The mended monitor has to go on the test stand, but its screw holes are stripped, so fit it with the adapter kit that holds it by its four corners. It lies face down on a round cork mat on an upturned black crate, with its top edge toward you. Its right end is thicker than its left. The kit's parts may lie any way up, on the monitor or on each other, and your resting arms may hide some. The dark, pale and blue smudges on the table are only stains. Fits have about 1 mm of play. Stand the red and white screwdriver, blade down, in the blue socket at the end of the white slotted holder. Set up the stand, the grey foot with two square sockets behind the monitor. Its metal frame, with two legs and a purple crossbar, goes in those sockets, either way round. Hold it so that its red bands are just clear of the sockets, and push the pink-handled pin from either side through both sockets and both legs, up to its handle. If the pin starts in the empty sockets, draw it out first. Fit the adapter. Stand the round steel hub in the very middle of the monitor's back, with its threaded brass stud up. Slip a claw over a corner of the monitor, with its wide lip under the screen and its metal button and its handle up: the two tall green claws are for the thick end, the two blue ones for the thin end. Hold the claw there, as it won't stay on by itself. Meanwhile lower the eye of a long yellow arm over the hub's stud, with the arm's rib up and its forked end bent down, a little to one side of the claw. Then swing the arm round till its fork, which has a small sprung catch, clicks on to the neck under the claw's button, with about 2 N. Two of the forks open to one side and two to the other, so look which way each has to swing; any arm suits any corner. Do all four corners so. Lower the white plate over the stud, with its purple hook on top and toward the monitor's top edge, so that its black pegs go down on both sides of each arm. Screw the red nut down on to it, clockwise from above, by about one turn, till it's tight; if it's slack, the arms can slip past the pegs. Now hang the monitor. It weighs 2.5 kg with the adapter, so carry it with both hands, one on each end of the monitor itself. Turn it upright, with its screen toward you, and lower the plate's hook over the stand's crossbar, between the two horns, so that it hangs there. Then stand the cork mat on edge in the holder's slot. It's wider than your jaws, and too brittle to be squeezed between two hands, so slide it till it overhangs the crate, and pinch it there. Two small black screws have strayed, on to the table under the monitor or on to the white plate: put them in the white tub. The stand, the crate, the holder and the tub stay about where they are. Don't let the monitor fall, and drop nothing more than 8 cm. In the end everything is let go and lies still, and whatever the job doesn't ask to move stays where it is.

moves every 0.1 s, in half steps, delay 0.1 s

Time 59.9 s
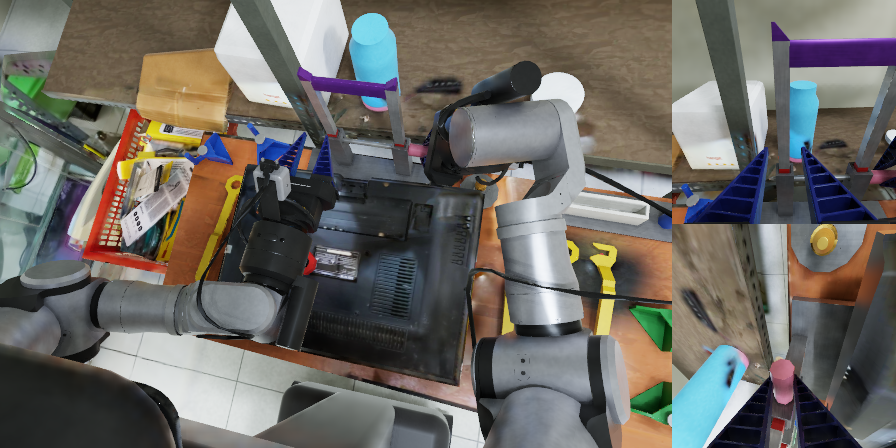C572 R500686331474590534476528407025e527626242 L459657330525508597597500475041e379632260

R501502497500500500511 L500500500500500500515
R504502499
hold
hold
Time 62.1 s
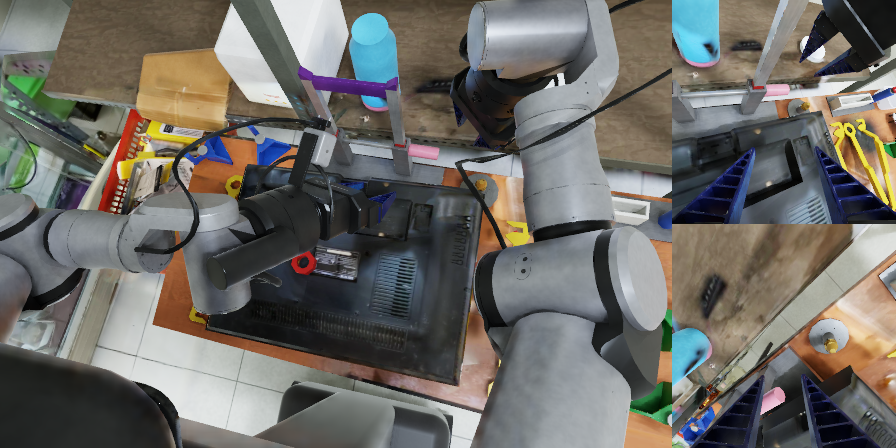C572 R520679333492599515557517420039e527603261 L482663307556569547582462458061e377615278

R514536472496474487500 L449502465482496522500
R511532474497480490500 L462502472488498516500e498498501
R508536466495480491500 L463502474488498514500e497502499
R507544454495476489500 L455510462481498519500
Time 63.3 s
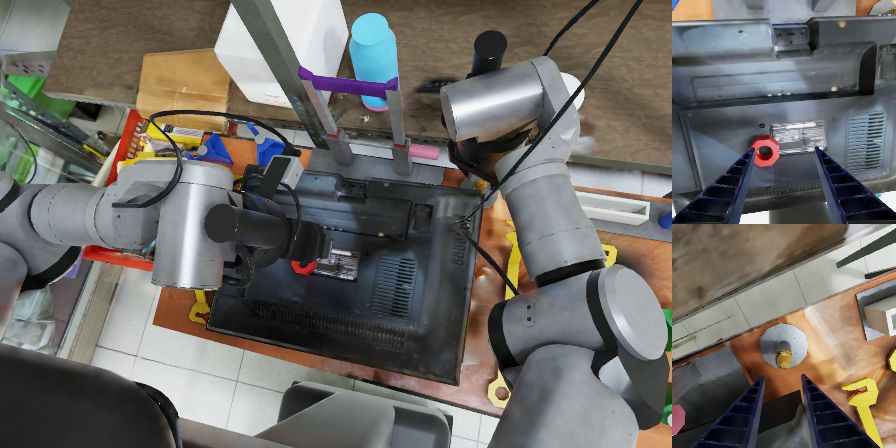C572 R524695318505600508583500444039e530613253 L455669288517597516596487475061e380608283

L480504489487496512500
L484504488489496512500
L489502491490498509500
L496498493493500504500e504470513
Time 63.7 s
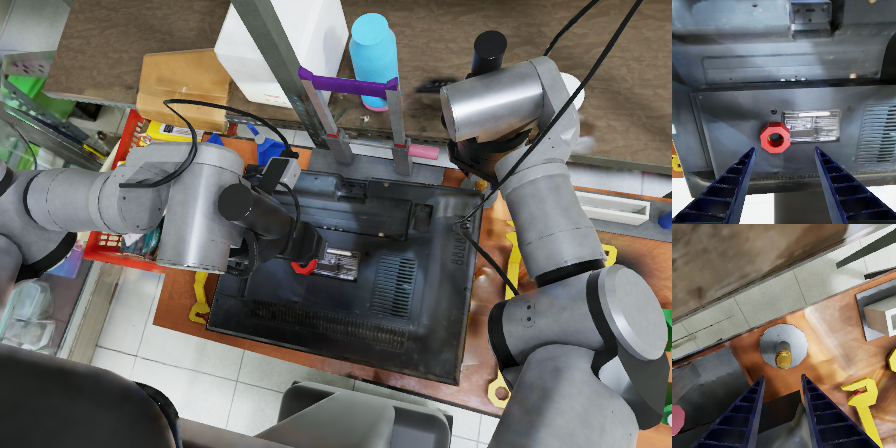C572 R524695318505600508583500444039e530613253 L451670285509599508597493478061e381604286

L497498497495500504500e501466516
L493500498497498505500
L494502494495498504500
L493500492493500504500
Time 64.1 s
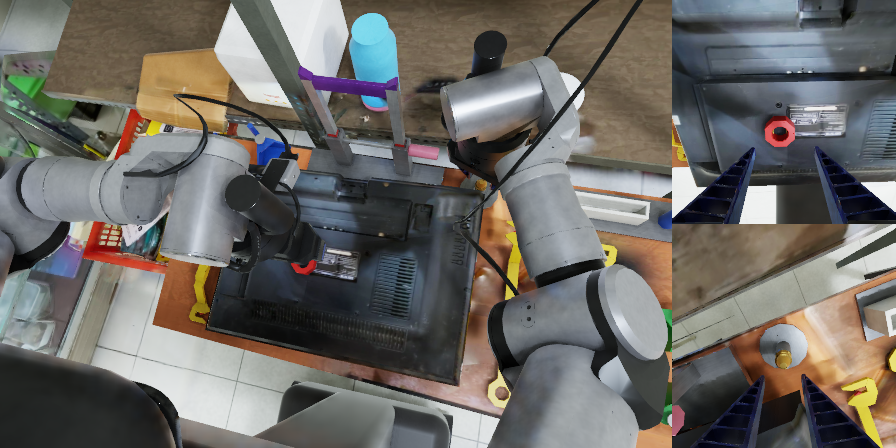C572 R524695318505600508583500444039e530613253 L449670284505600504598496480061e382600288

L494500494494500506500e507476510
Le505472511
L499498504
hold
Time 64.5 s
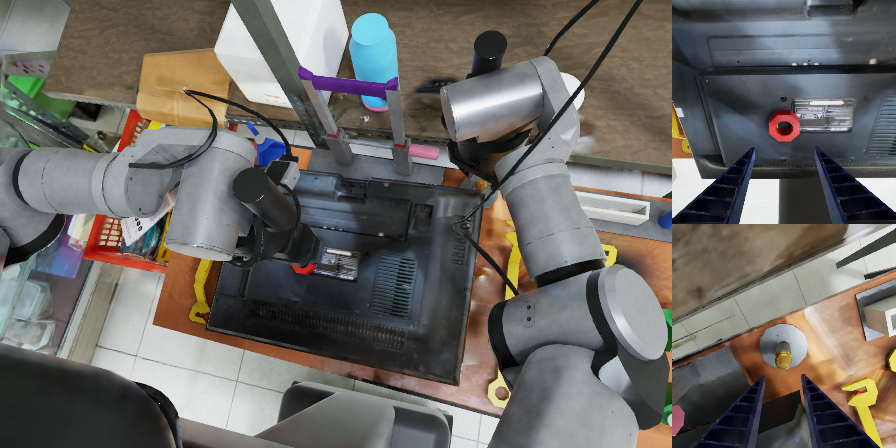C572 R524695318505600508583500444039e530613253 L448670283502600500598498480061e383597289

hold
hold
R501516502 L504522499497500499500
R501530502 L504544499
R500522500498498501500 L499536496
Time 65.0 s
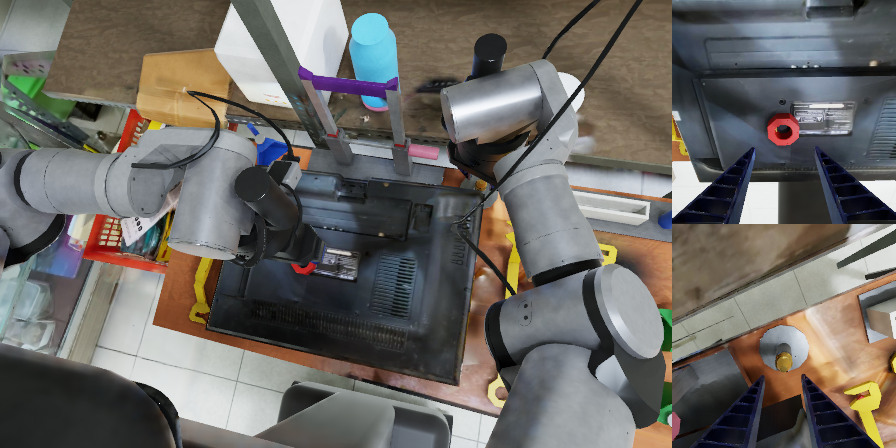C572 R524697318505600508583500444039e529613254 L449673283503600500598497480061e383598289

R503518501 L499530496497498499500
R501520504 L502532499
R503520501 L499530496496500499500
R503514503 L503524495
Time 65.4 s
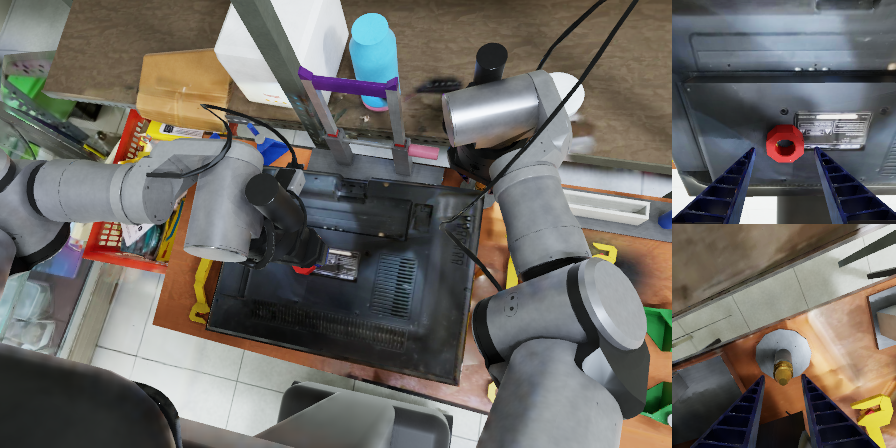C572 R524702319505600508584500445039e526613255 L448680283503600498598497481061e383601287

R501508502 L501514497
R501508502 L501506497
R501510502
R501510502
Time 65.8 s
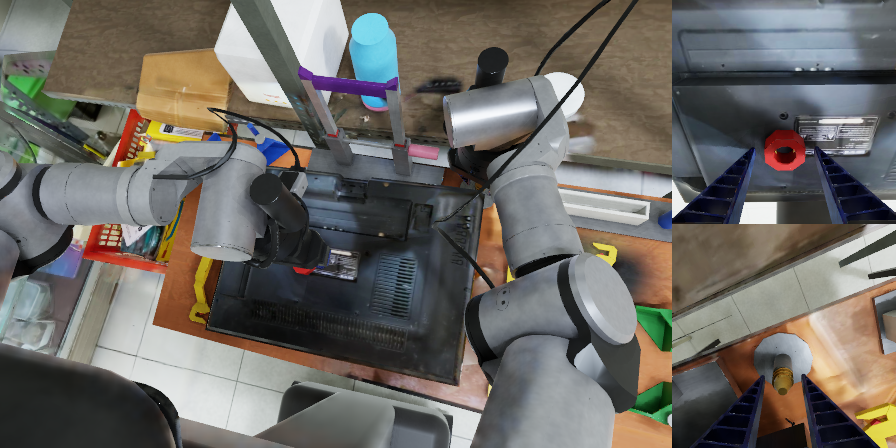C572 R525705319505600508583500445039e524613256 L448682283503600497598496481061e383603287

R501510502
R501508502
R501508502
R501506504
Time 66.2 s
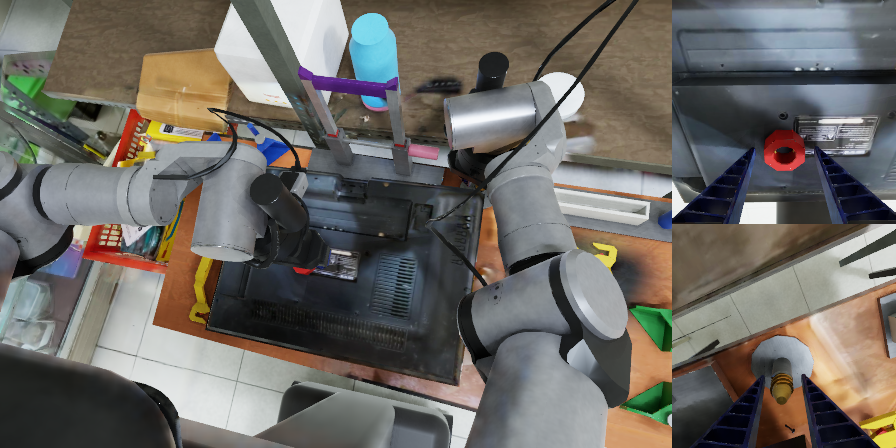C572 R525707319505600508583500445039e523613257 L449682283503600497598496481061e383603287

hold
hold
hold
hold
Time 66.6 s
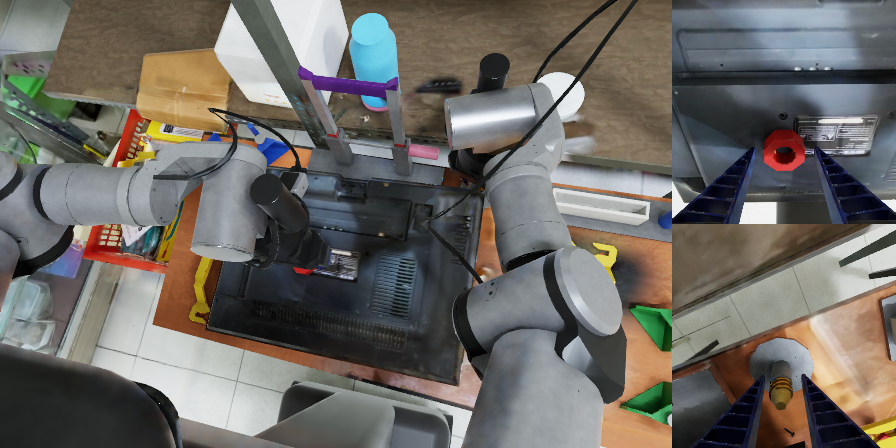C572 R525708319505600508583500445039e522612257 L449682283503600497598496481061e383603287

R498498501501498502461 L500500500500500500460
R498500501500498500461 L500500500500500500460
R501502497498500501475 L500500500500500500460
R501502497498500501481 L500500500500500500464
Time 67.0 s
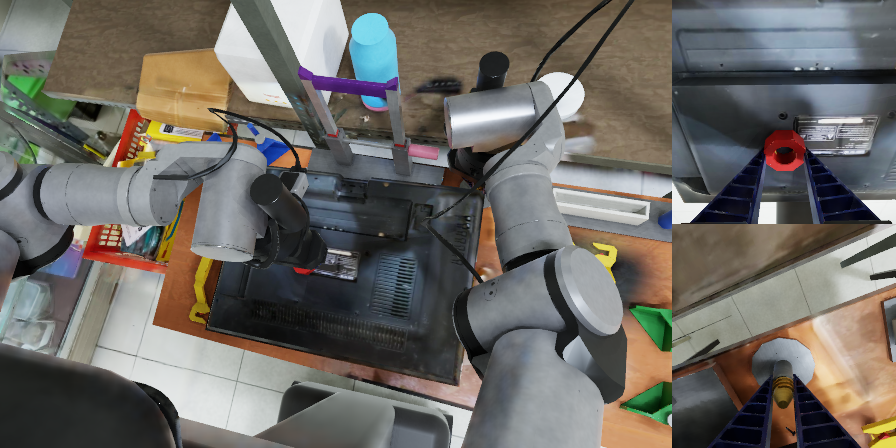C572 R525707319505600508584500446020e522612257 L449682283503600497598496481038e383603287

R501502497500500500480 L500500500500500500464
R501502497500500500480 L500500500500500500464
hold
hold
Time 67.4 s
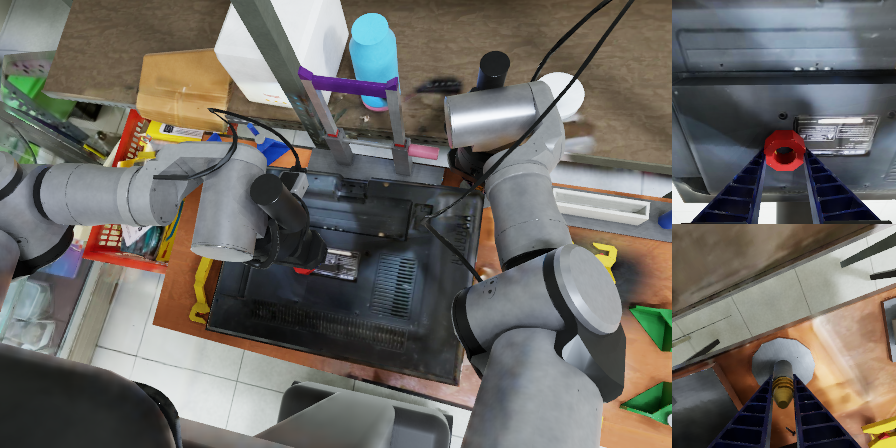C572 R525707319505600508584500446021e522612257 L449682283503600497598496481038e383603287

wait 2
R509480501 L500468500
R518460505 L500438500
R524448516 L476444512503500497490
R520448517 L447468517505502494490
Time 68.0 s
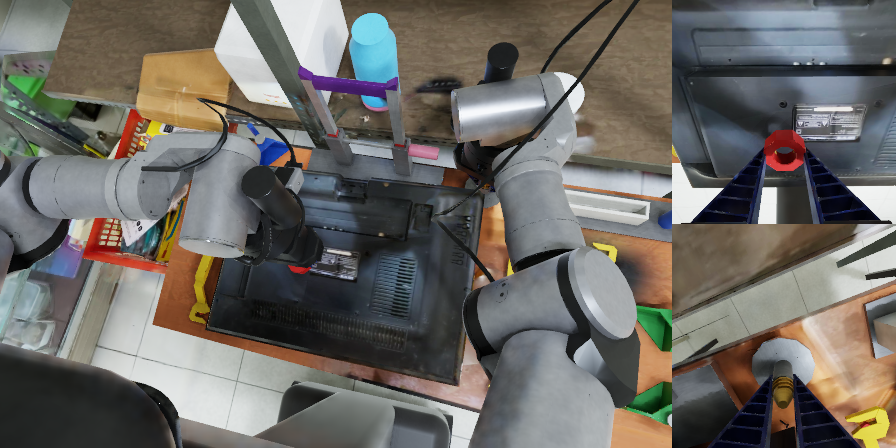C572 R528703319505600507584499445021e525611257 L447675283503600497598496481038e381600287

R517456516 L445484511505502494490
R508450512 L446496508505502494490
R500438508 L439504513505502494490
R499430509 L429506516503500495490
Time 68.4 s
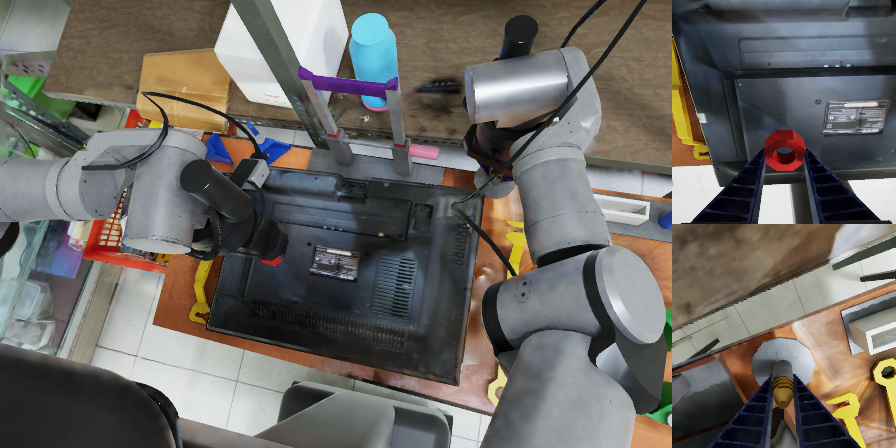C572 R531693320505600506584499445021e529608257 L436673286507600500598493479038e368596285

R497454505 L456504507
R488458502 L456508507503500497490
R477450494 L445510513505502496490
R474442498503498503490 L429514516504500499490
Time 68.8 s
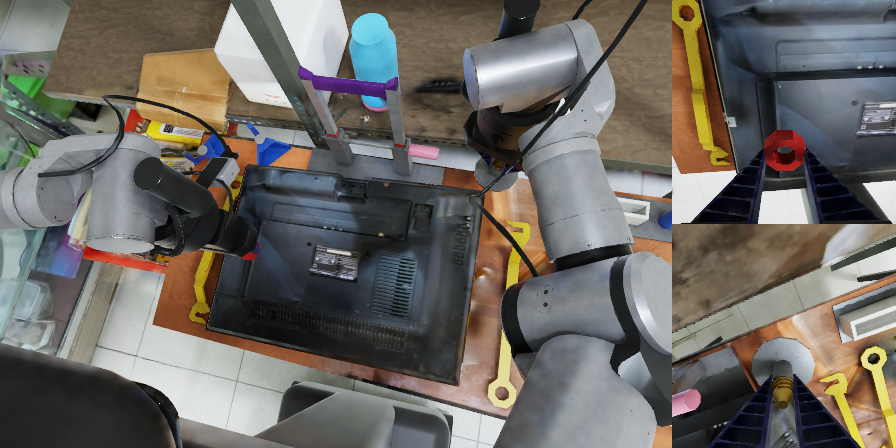C572 R529683320505600507584499445021e533607256 L424675289510599503597491479038e356593279

R481462500 L458508507e461494470
R469476493504496501490 L456514507e468498472
R446478481503496503490 L447520512
R435476478503494503490 L432526517
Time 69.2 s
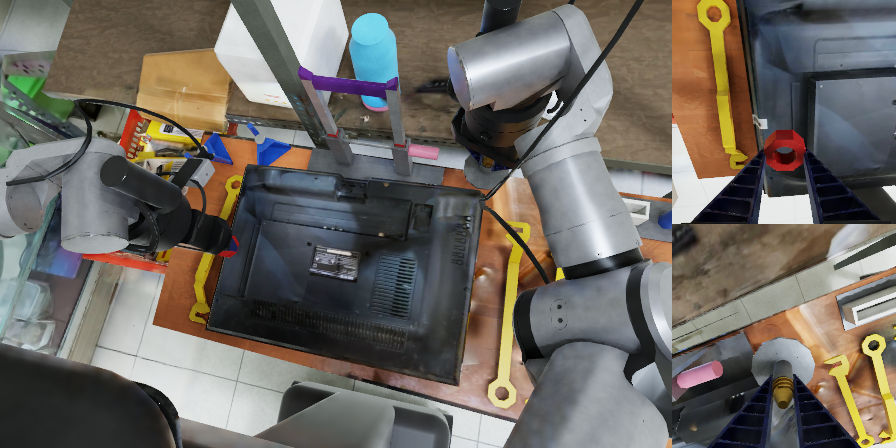C572 R523676318504600508584501446021e535607254 L414678291511599504597490477038e347590273

R457482488e513492496 L457516511
R458484486503496501490e518486497 L457522509501496502490
R456480478504496499490 L450532514501496502490
R435478472503494503490 L435540514497496505490
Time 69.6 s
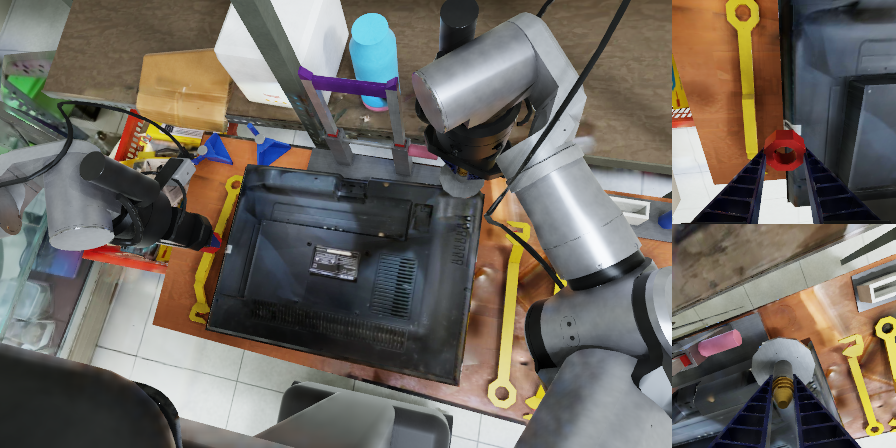C572 R513673314502599510585503447021e537608252 L404683294511599504597490478038e342588269

R459488481 L459524509
R460488479e509484503 L459528509499496504490
R453484469e512478505 L454538512498496507490
R444480467501494497490 L441546512497494509490
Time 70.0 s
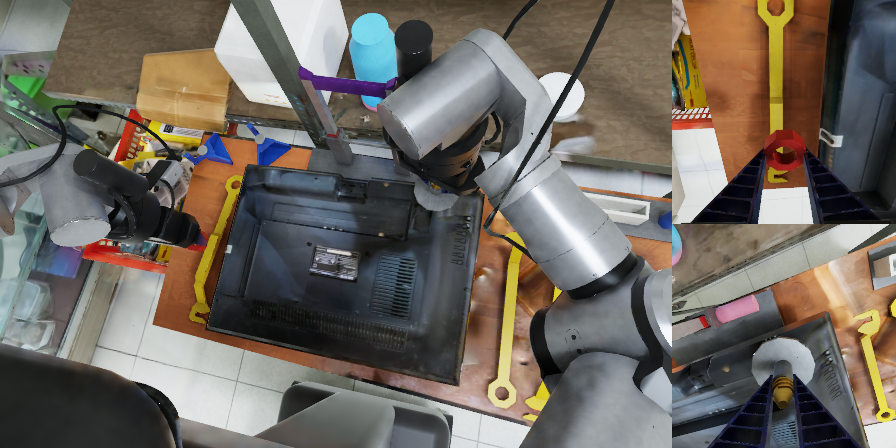C572 R503670308500600510585505448021e538608252 L394689296508600504598493480038e340588266

R462486478 L465530509
R459486477 L463530507497496505490
R452484467e504478513 L454538512497496505490
R439484460502496499490e502472518 L442546514498496507490e501528491
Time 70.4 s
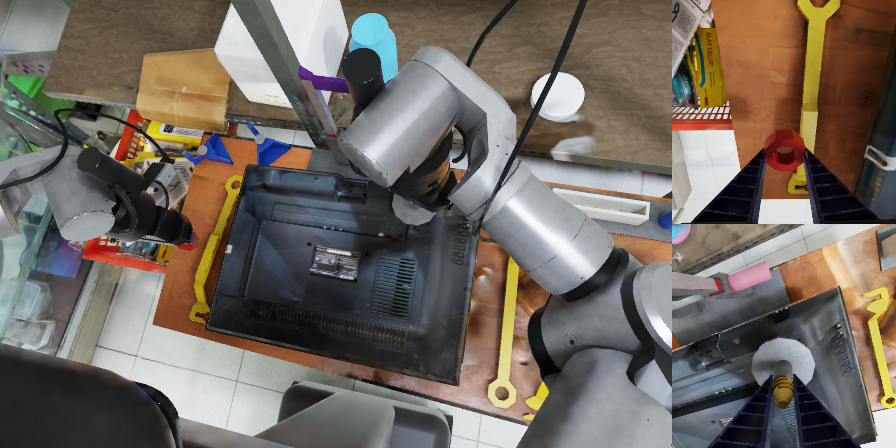C572 R494668302501600510586504448021e537607253 L385697299504600502598497482038e340591265

R471486480503496497490 L464528507497496505490e501522491
R465486475501496497490 L484526503
R452484467 L494536506
R438482461500494500490e483474526 L488544502
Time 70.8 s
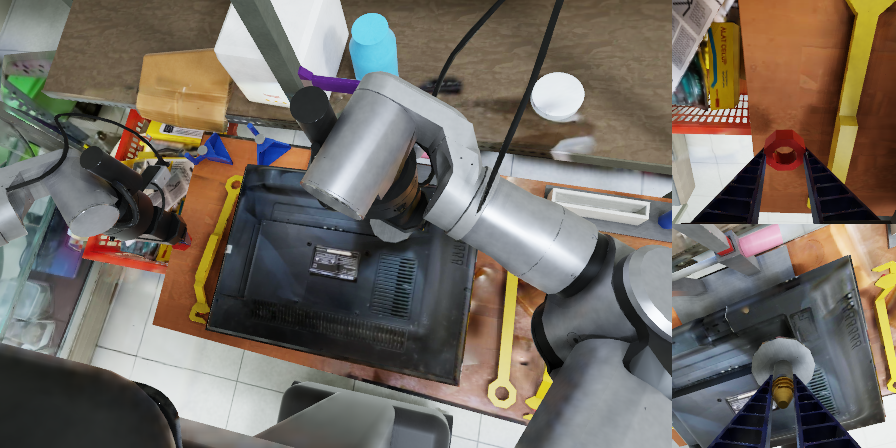C572 R485666295503599510586503449021e536604255 L379704300501600501599499484038e341595264

R464488480e497460524 L492526500
R469490480 L496516499
R454490468501498497490 L501514502
R438488461e461480529 L500518500
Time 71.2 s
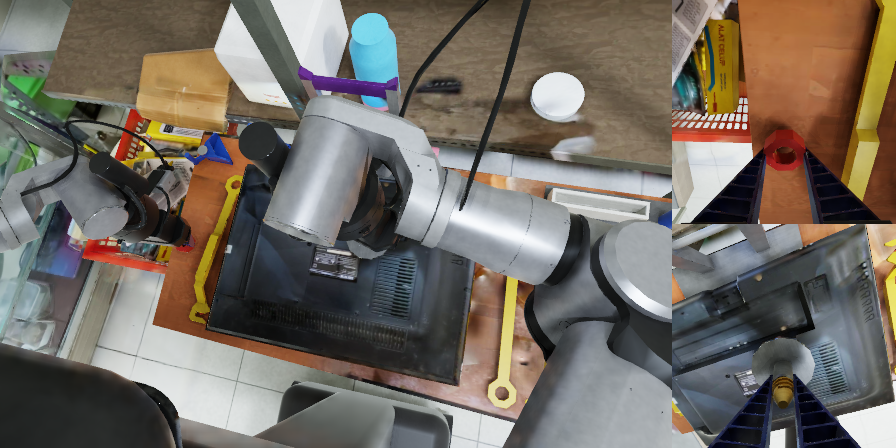C572 R476664288503599510587503450021e533600259 L378710301501600501599499485038e343599264

R464490480e481466525 L498510501
R470514497498494494490
R463536501498494492490
R458538499496494495490
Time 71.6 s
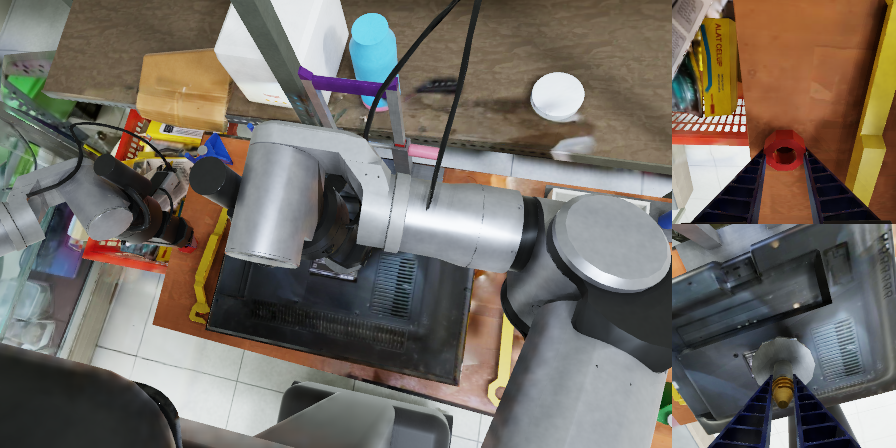C572 R467665284505599509588500452021e527598263 L378711301501600501599499485038e343600265

R475526501e472478519
R489524504e488472516
R502524508503498497490
R501524504
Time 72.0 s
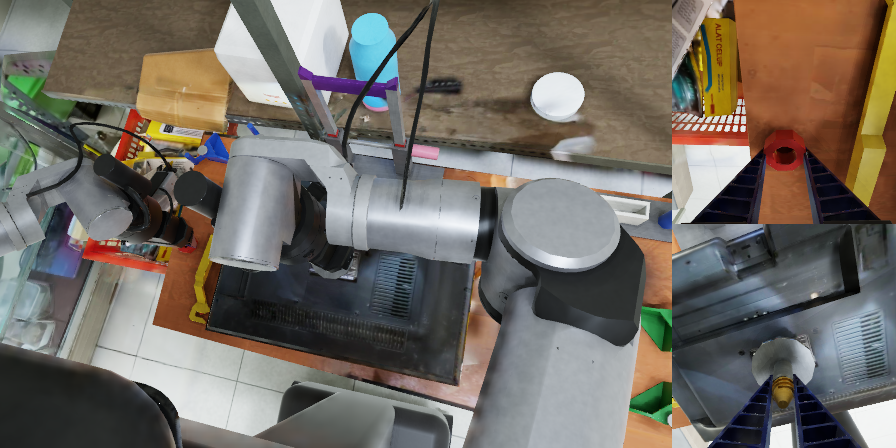C572 R462672284506599508589498454021e521597266 L378711301501600501599499485038e343600265

R497520503
R498516501
R499510503e495488506
R499508503e496486508
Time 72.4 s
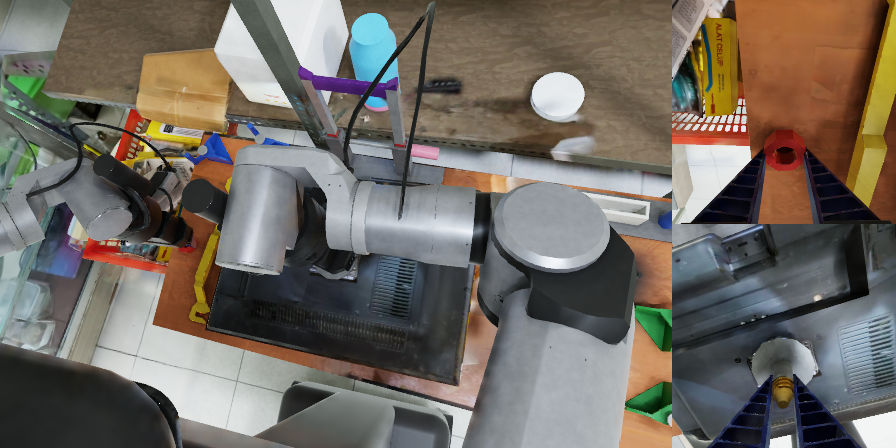C572 R462676284506599508589498455021e520598266 L377711301501600501599499485038e343600264

R504508505
R503510503
R501510504
R501508502
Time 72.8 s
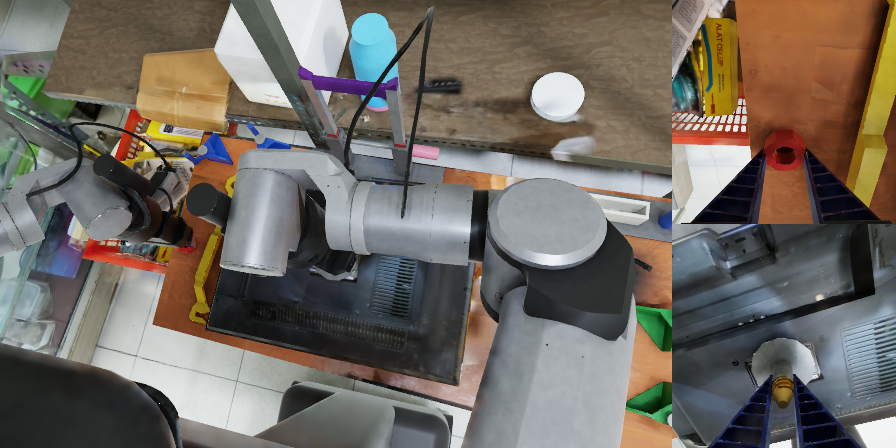C572 R462678284506599508589498455021e520597266 L377711301501600501599499485038e343600264

R499504503
R499504503
R499504503
R499504503
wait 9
R499504503500498500522 L500500500501500502517
R499504503500498500522 L500500500501500502517
R500502500500500500518 L504500499500500500514
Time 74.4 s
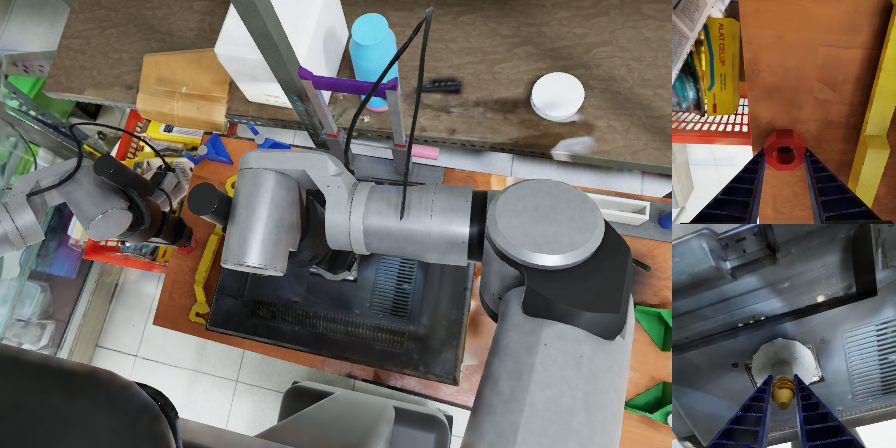C572 R462679284506599508589498455031e520597266 L377712301500600501599500485045e343600264

L506500500
L504500501
hold
hold
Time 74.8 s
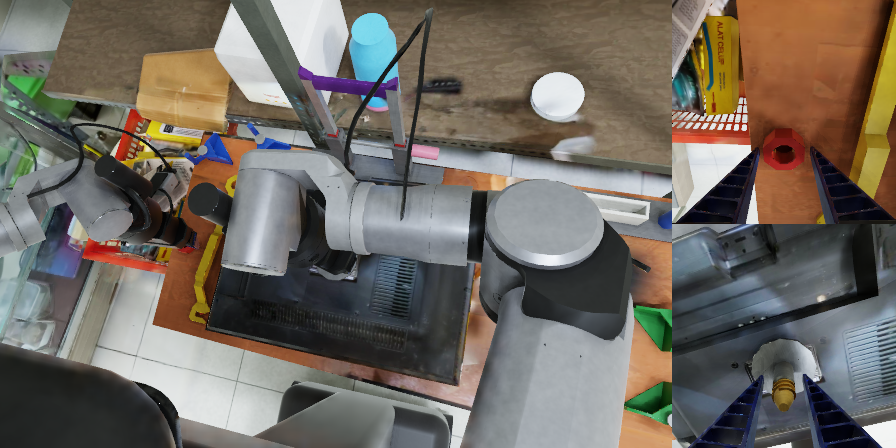C572 R462679284506599508589498455041e520597266 L377712300500600501599500485053e343600265

R499470498 L501472502
R496438495 L500446500
R516440485496496501500 L506440506494502502500
R538460467490494503500 L515446508485502505500
R544472465489496504500 L515452514487502504500
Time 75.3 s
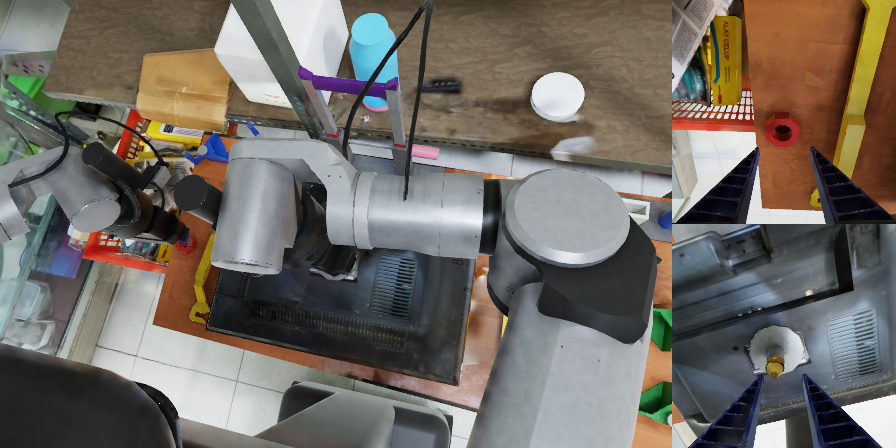C572 R464669281506600506590497457042e524593266 L378702300499600496599501484053e343596266

R548488466489496504500 L517472514487502504500
R557498468489494505500e561480475 L524488509481502506500
R563502466489496505500e564480470 L530494509478502505500
R542502481494498502500 L514496510489500504500
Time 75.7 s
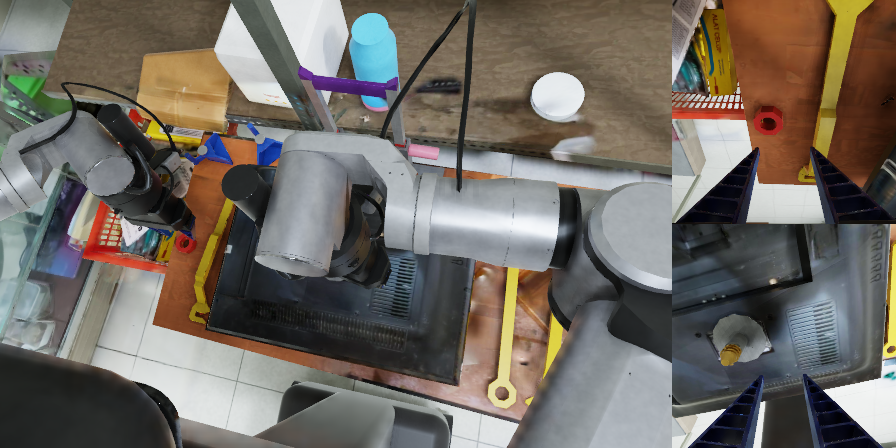C572 R475667274503600497592497460042e535590262 L384697302496599484598501482053e349597273

R540504479492498502500 L517498507489502504500
R552504473490496503500 L528500502482504503500
R564506472490498503500 L542500506480504502500
R540504481493498504500 L520500504488502502500
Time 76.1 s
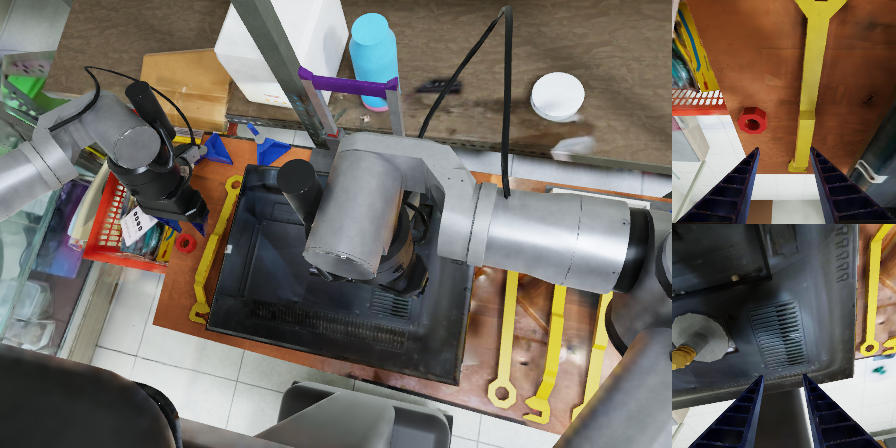C572 R486668269501600491593496463042e545589255 L390696302493596473598501479053e359601278

R540504481493500504500 L516500503492502500500
R554506477491498505500 L515500502488502502500
R565508473490498503500 L526500502488502502500
R540504481494500502500 L513500502492500502500
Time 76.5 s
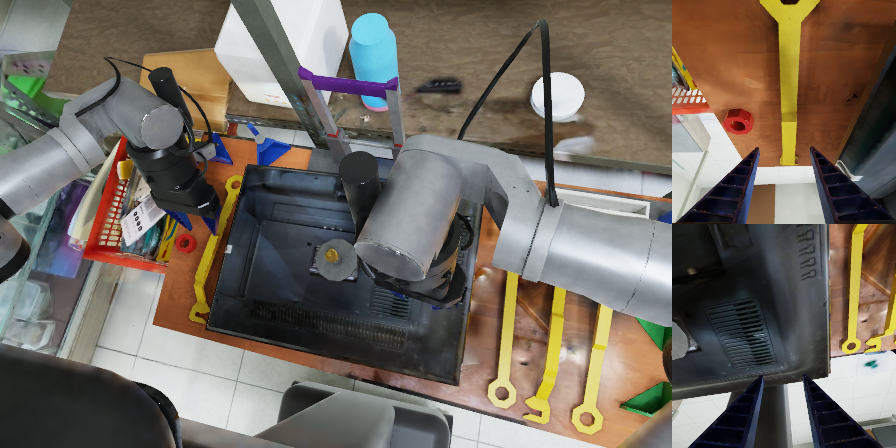C572 R497670264499599485594496465042e553587248 L395696303492593465597499476053e368603282

R540504481492500502500
R553504475491496505500 L496500501
R568506475490500503500
R541504483492500502500
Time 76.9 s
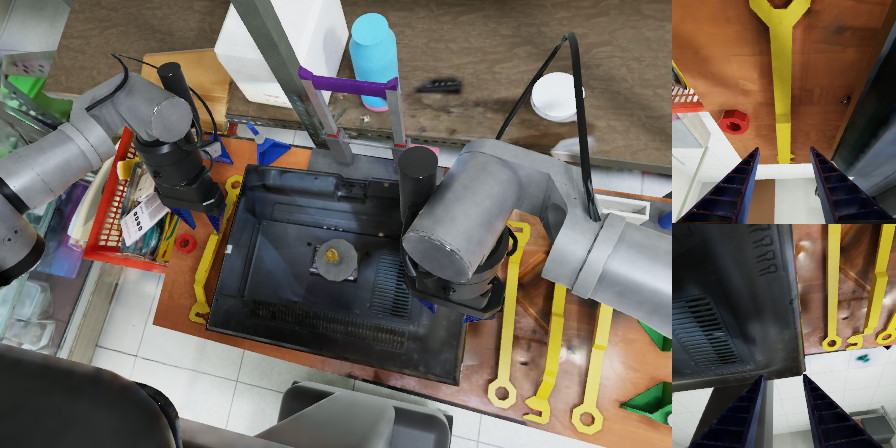C572 R507671259497598479595496468042e559585240 L396696303492592463597499476053e372604283

R541504483492500502500e518502469
R555506476491498505500e521498460
R567508473490500503500
R541504485494500502500
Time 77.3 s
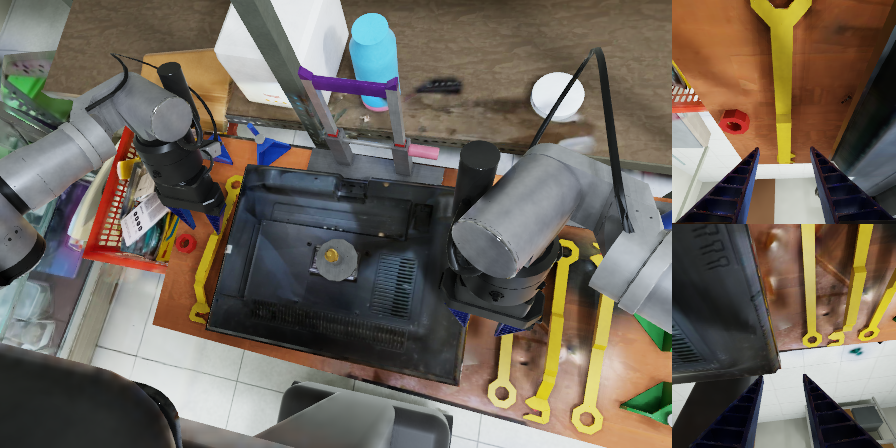C572 R518672254495596473595497470042e563584233 L396696303492592463597499476053e372604283

R541504483494500502500
R555506476491498505500
R569508472489500504500
R545506482494502500500
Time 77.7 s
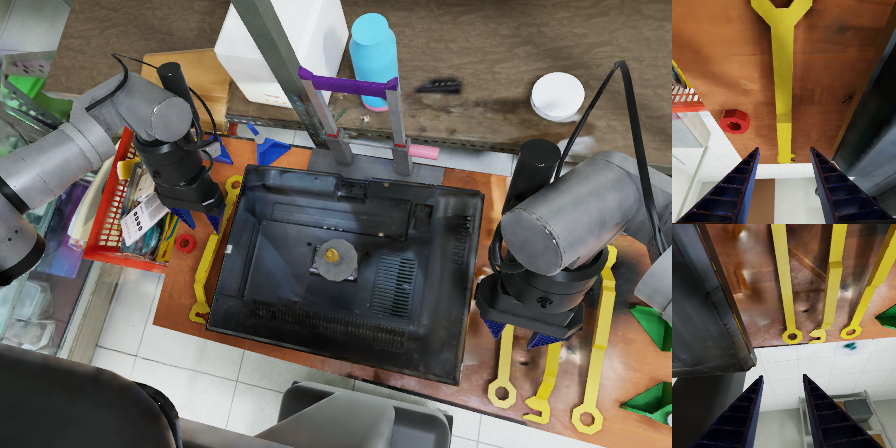C572 R529673250493594468596498472042e566581228 L396696303492592463597499476053e372604283

R542506481494500500500
R555508475493498504500
R568510468490500503500 Le497490505
R544506480494502500500 Le497488505
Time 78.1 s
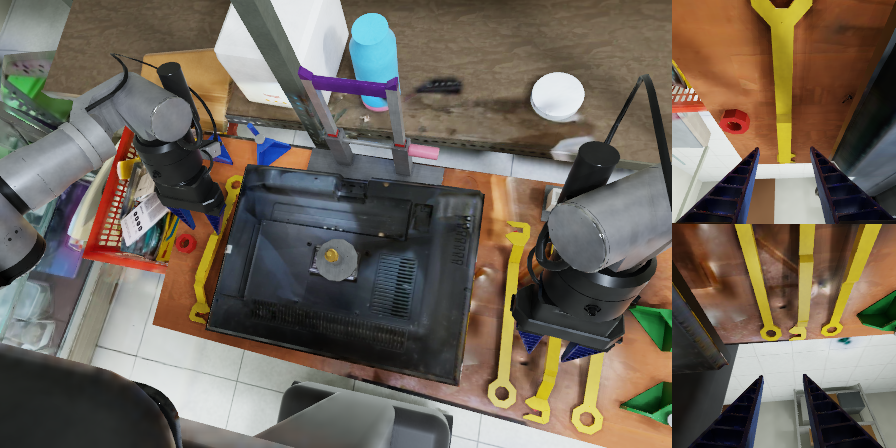C572 R539675245491592463596498474042e568580224 L396696303492592462597499476053e372604283

R542506481494502502500 L495500504
R554510473495500504500
R567512467494502500500
R542508479e502510487
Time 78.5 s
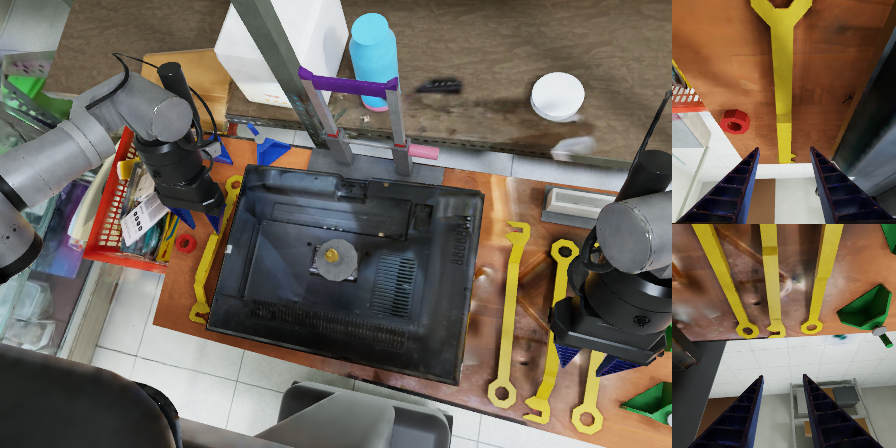C572 R550676240490591459597499474042e569579221 L396696303491592463597499476053e372603284

R542510481496502501500e502512487
R551512476497500503500
R563514468494502502500
R542510479
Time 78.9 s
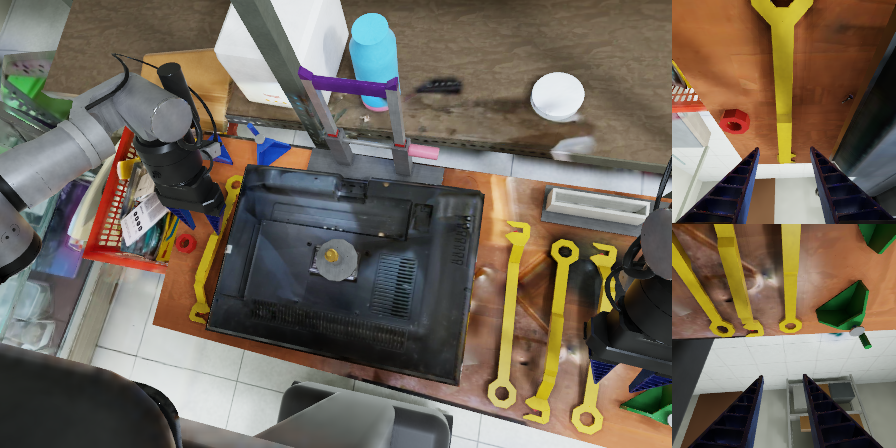C572 R560679235489589456597500475042e569580218 L396696303492592462597499476053e372602284

R542510479
R552514473498502501500
R563516466
R540512479
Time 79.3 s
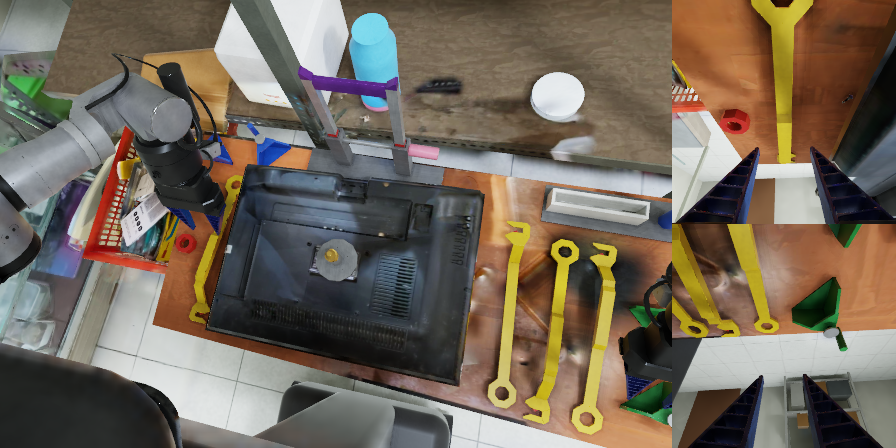C572 R571681230488589455597500474042e569581216 L396696303492592463597499476053e372602284

R540512479496502501500
R545514477
R546512473
R536510480
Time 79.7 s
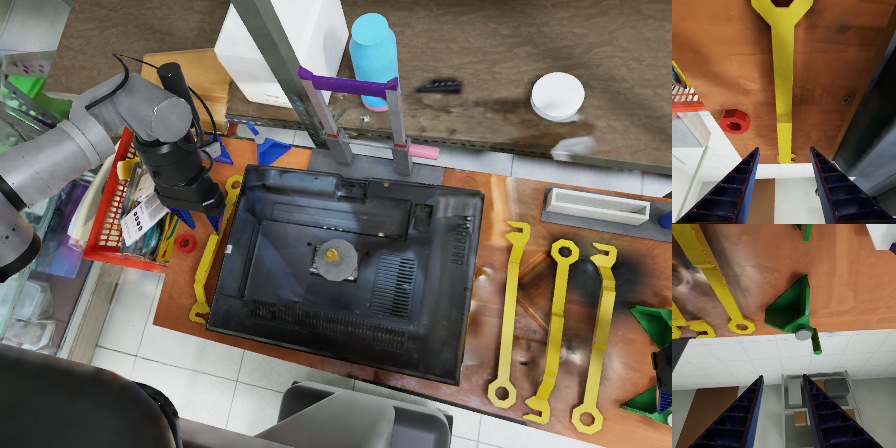C572 R580684225488588454597500474042e569584216 L396696303492592463597499476053e372602284

R523508487498504501500
R518506490
R518504490
R518504490
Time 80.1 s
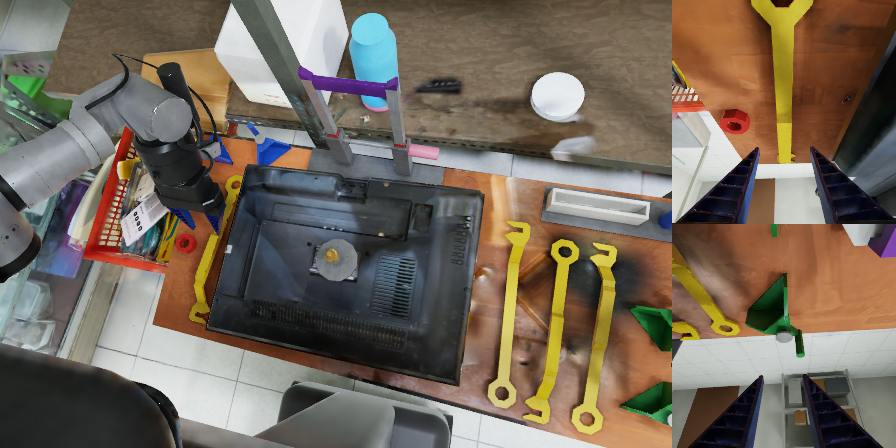C572 R585686223487587453596500473042e569586217 L396696303492592463597499476053e372602284

R514504491
R510504493
R508504493
R508504493
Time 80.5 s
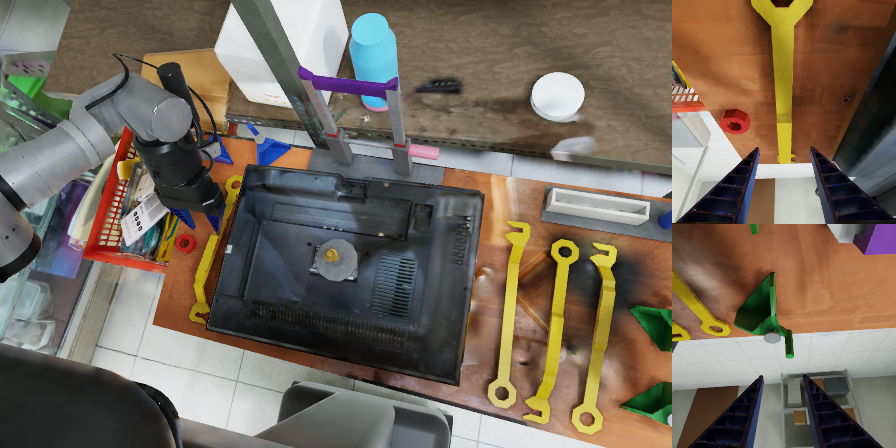C572 R588686221487587453596500473042e568587217 L396696303492592463597499476053e372602284

R509502495
R507502496
R504502499
hold
